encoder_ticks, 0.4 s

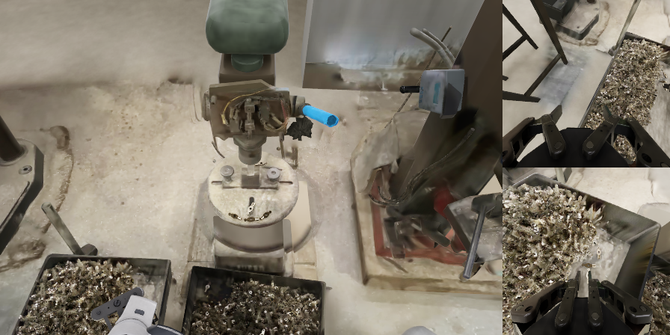R joints -73 -49 119 -91 24 136 42, 446 152 221, 50 4 -87, 12 -99 2, 18. L joints 6 -65 6 -163 1 125 7, 342 535 372, 45 -1 -89, 3 -100 2, 88. Camera 15 -9 1259, 60 -26 -76, -40 -92 0
1218,1487,3406,1011,2320,3596,2525,18,2111,1313,2114,191,2062,3466,2126,88

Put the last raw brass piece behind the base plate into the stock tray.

1211,1490,3409,1025,2326,3589,2526,19,2111,1313,2114,191,2062,3466,2126,88
